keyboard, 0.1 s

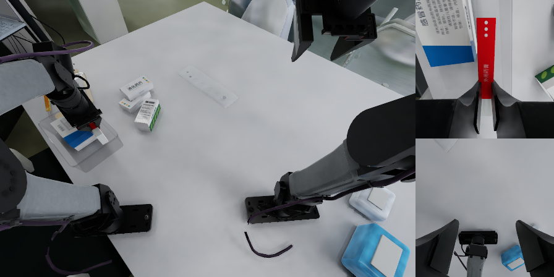R 246 234 372, -2 89 46, 100 0 5, 87. L -345 464 326, -30 91 31, 75 2 66, 13. Camera 552, 2 85 53, 100 -3 0

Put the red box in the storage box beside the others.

L> f6 x6
